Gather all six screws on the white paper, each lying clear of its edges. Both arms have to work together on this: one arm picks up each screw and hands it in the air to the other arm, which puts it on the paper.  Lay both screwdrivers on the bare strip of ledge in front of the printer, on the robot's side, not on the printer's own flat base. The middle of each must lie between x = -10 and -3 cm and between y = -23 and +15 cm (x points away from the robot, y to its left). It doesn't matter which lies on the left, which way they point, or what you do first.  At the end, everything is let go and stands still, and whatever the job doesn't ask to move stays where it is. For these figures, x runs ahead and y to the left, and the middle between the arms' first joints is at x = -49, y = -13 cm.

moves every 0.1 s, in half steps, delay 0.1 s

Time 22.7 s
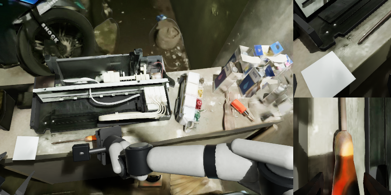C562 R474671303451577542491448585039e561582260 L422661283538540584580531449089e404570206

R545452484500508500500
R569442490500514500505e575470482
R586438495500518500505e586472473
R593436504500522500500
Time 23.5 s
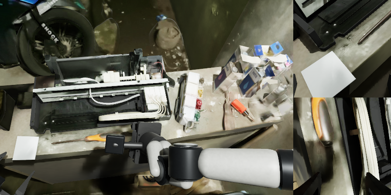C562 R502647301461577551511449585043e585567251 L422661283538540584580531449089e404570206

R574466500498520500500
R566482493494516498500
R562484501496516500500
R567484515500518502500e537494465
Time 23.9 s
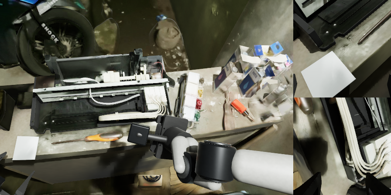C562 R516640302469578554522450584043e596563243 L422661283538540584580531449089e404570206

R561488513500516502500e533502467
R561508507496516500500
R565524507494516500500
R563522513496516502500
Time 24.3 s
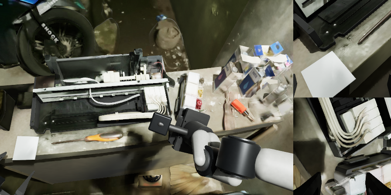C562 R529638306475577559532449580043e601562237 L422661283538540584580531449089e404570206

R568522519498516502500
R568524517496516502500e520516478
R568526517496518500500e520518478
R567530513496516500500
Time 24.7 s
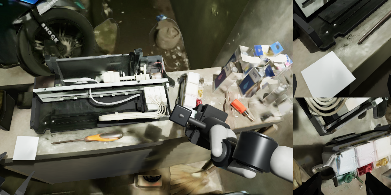C562 R543641311481577561542450576043e605563233 L422661283538540584580531449089e404570206

R567532509496516500500
R572524516498518500500
R566522519498516502500
R566524517496516502500
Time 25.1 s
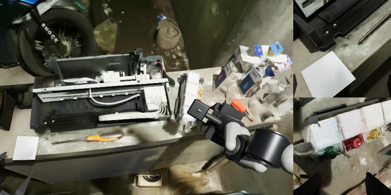C562 R557646314489578562549450571043e607564231 L422661283538540584580531449089e404570206

R567526515496518502500e511518489
R563524515496516502500e511522489
R565532509494516502500
R567536509494516502500
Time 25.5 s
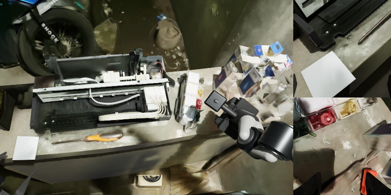C562 R570649319495578562558451565043e609566229 L422661283538540584580531449089e404570206

R565528515498516502500
R560522517498516502500
R553524514496514502500
R531520508496510502500
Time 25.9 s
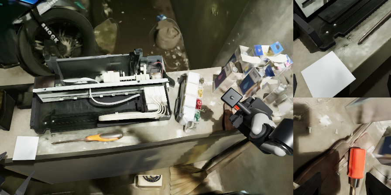C562 R586654322504579561565451559043e609568229 L422661283538540584580531449089e404570206

R519518506498506504500
R515518509498506504500
R521518508498506502500
R513516507498504504500
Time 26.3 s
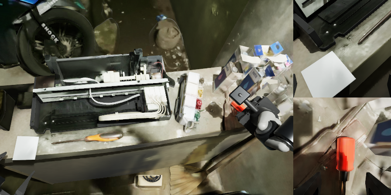C562 R592657324507579561568452555043e609570229 L422661283538540584580531449089e404570206

R506514505498504504500e502520498
R506510503e504518498
R504514498
R498516496
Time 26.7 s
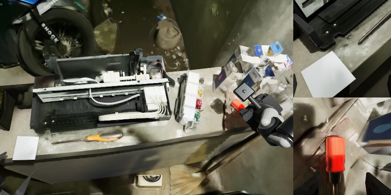C562 R595658327507579561570452553043e609573230 L422661283538540584580531449089e404570206

R500512500498502500500
R504510504
R500510506
R502508502
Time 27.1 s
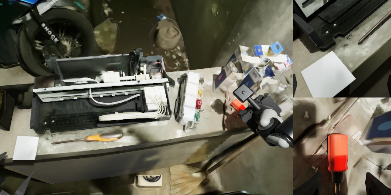C562 R596659327508579560571453553044e609574230 L422661283538540584580531449089e404570206

R498506500
R496504498
R496504498
R496504500
R496504500
R496504498
R496504498
R496504498
R496504498
R496504498
R496502500
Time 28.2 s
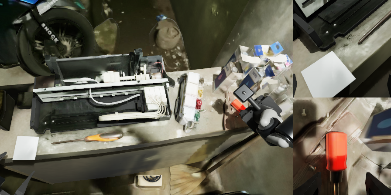C562 R597660327508580560571453553044e609574230 L422661283538540584580531449089e404570206

hold
R496500502
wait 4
R500502500502498504495
R502504500503498508495
R510510497505496516500
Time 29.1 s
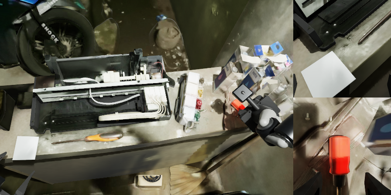C562 R595661327505579561571454553040e609575230 L422661283538540584580531449089e404570206

R518512497510494519500
R525520492510494523500
R521524490510492529500
R517524493508494527500
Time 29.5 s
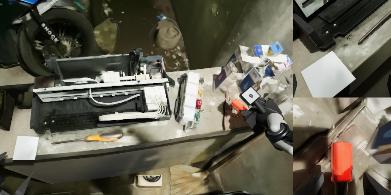C562 R596662328489574567574462555038e610576227 L422661283538540584580531449089e404570206

R516524497506494522500
R504522506503496516500
R503520510503500508500
R487518515
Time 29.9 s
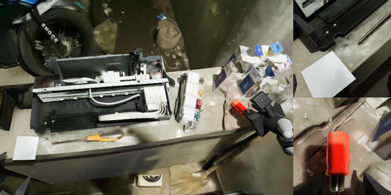C562 R600667328478569569577469556038e611580226 L422661283538540584580531449089e404570206

R489516513
R495512510
R498506506
R498506506
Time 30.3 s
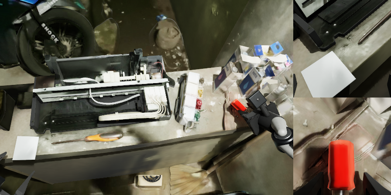C562 R598669331476568569577470556038e609584227 L422661283538540584580531449089e404570206

R498506506
R497508506
R498508506
R498506506
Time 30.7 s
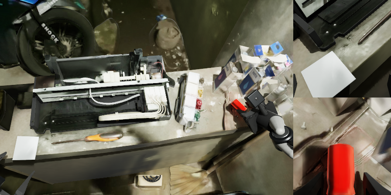C562 R598670332476568570577470556038e608585228 L422661283538540584580531449089e404570206

R498506504
R498504502
R500502500
hold
